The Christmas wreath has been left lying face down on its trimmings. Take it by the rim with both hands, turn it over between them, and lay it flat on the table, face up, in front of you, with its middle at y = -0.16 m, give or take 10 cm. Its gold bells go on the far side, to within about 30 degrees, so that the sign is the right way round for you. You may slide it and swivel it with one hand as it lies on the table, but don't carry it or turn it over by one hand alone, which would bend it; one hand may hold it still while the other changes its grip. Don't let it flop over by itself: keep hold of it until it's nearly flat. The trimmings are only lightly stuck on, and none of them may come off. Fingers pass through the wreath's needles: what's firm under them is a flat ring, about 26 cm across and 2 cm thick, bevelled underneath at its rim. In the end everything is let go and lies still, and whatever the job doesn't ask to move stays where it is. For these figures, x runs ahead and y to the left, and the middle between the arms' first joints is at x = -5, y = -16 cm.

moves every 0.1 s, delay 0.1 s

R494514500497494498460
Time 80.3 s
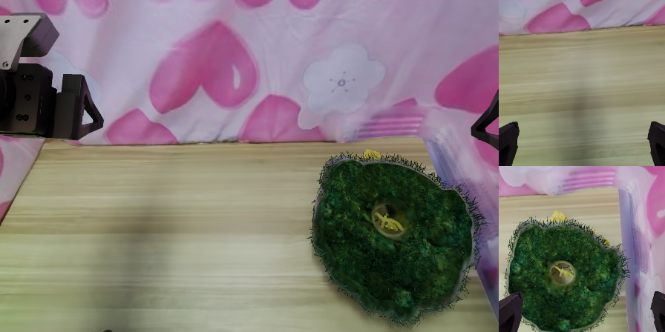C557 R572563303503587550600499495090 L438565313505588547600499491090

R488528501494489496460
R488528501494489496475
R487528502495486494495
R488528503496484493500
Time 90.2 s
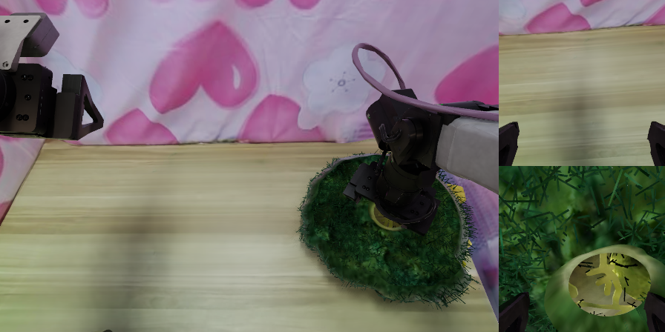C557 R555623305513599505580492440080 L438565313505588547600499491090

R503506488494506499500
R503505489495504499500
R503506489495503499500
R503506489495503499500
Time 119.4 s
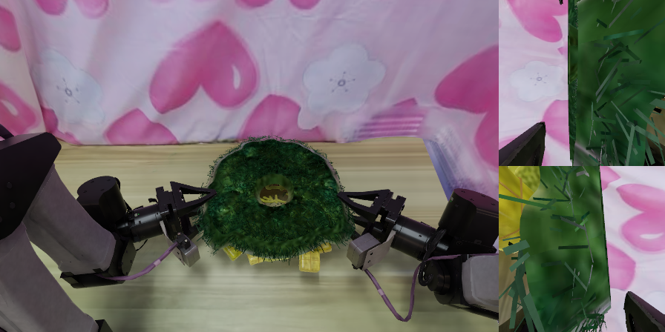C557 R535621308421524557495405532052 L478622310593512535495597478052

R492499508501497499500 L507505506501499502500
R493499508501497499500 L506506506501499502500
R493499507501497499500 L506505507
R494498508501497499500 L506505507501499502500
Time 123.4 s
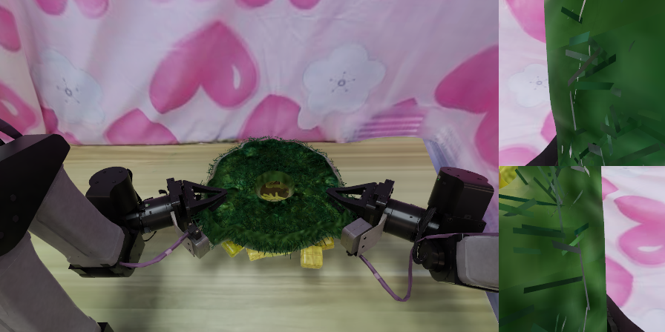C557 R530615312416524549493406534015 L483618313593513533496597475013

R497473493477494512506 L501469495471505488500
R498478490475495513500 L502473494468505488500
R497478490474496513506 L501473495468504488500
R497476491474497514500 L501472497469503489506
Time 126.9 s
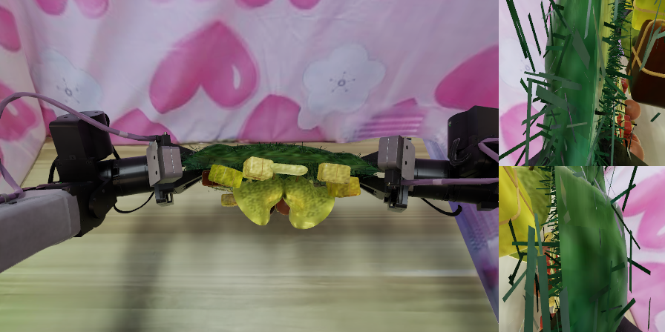C557 R530597312407524528520468593013 L483594314597514522516534407016

R498499499467505510500 L499510496462497497500
R498501499467505509500 L499513495461498497500
R499501501468505508500 L500517495461498496500
R500503503468506508500 L500521494460498496500
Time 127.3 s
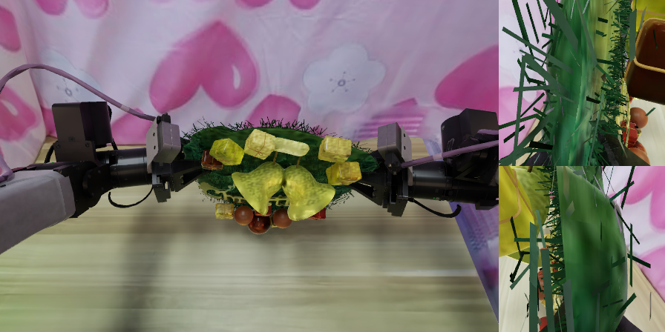C557 R529598311406524525525497597014 L483593316596518521519509402017

R500505503468506508500 L500523492460498496500
R500508503468506507500 L500524492460498497500
R500509504469506507500 L500525492461498497500
R500511504469506506500 L500527492461498497500
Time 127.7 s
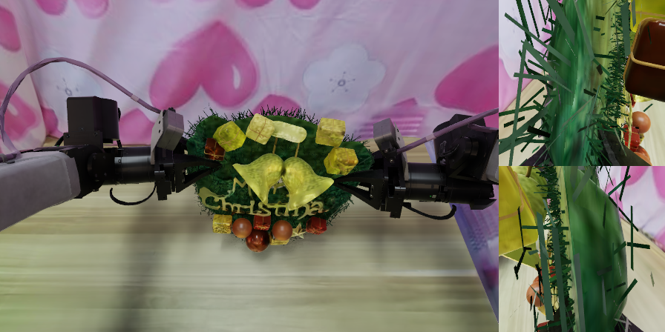C557 R529602312406524522528526592014 L482597317596522518522480404018

R500514504469506505500 L501528492461499497500
R500516505469506505500 L501529492462499497507
R500517505470506504500 L501529491462498497500
R500518506471506503500 L501531489462498498500
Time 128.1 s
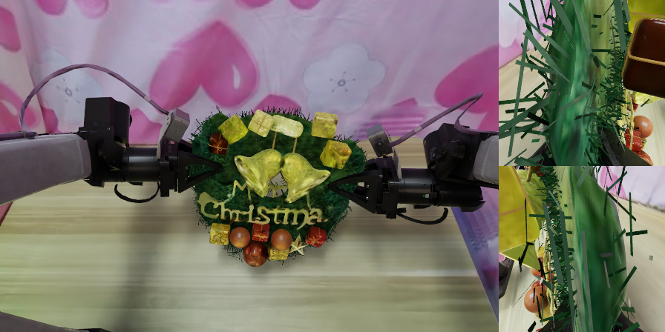C557 R529607312405524520530553579014 L482603319596526513524454415018

R501519507472506502507 L501531488462498498500
R502522508472506501500 L502534489462499498500
R502525509472505500500 L502536487461499499500
R502530509472505500500 L503539487462499499500
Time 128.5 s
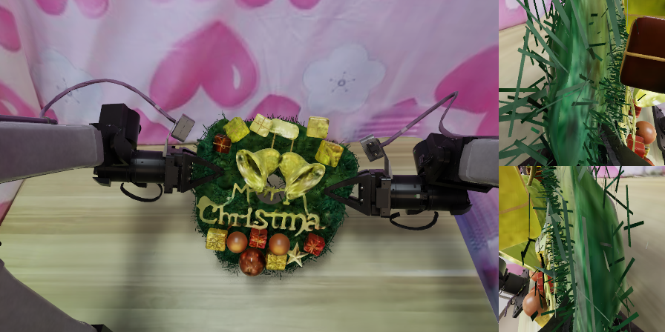C557 R528614312405524517530575559015 L482611321595529508526432432018

R502534508473504499500 L502540487463499499500
R502537506474503498500 L502541487465499499500
R503535506477502497500 L503538487468500499500
R503531506481502496500 L503533486472500499500
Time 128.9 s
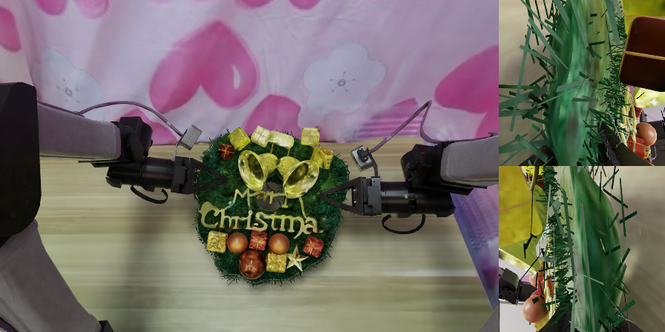C557 R528624313404524514528590534015 L481622322595531502528416454018

R503526505484501495500 L503527484475500499500
R503522504487501495500 L504522483478501499500
R504520504490500495500 L504519483480501499500
R504518503491500494500 L504517482481501499500
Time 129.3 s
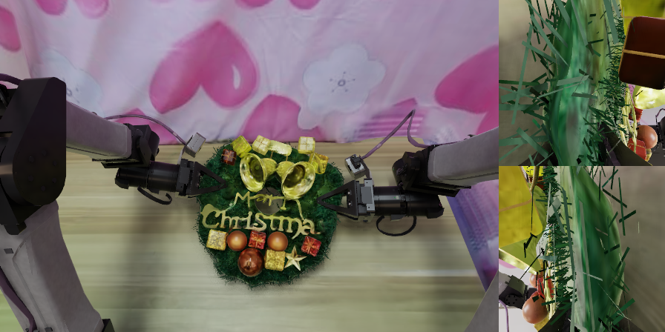C557 R528630314404524512526595519015 L481630324595532499530410467018

R504517502493500494500 L504516481482501499500
R504516502493499494500 L504515480483501498500
R504517502493499494500 L505515481483502498500
R504517503494499494500 L505515481483502498500
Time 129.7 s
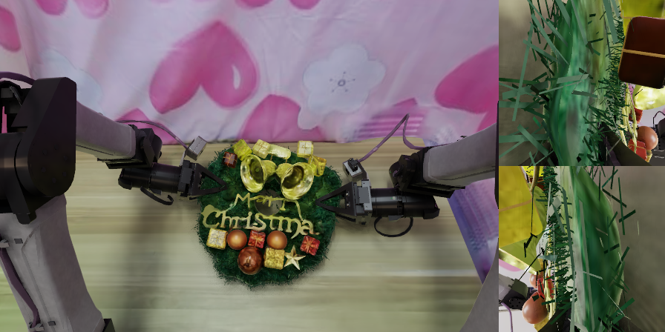C557 R528633314404524511526596513015 L481633324595532497530409473018

R504514501495499494500 L505511479484502498500
R504511500497499494500 L505508478486502498500
R504509500498499494500 L505505479488502498500
R504508501498499494500 L505505479488502498500
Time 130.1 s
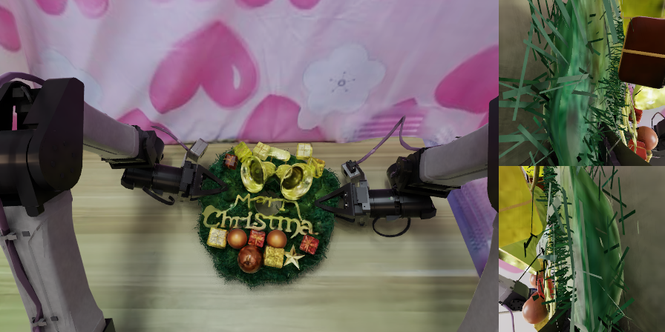C557 R528635314404524510525596509015 L481635325595532496531408477018

R504508501499499494500 L505505479488502498500
R504508501499499494500 L505505479488502498500
R504508501499499494500 L504504479489502498500
R504507501500499494500 L504502480490502498500
R504505502501499496500 L504500482491501499500
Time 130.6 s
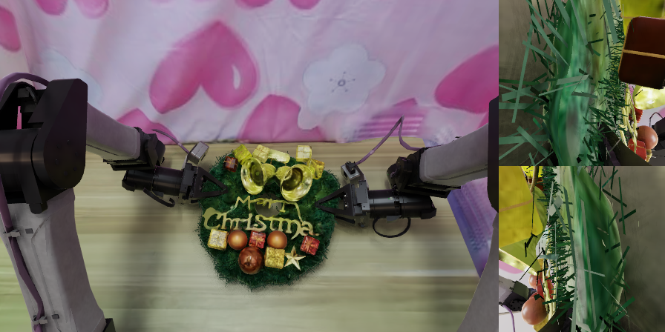C557 R528636314404527509527596506015 L481637323595532495530407480018

R503504503502499496500 L504498485492501499500
R503503503502499497500 L504497486493501499500
R502503502502499498500 L503498488493501499500
R502502502 L503498489494501499500
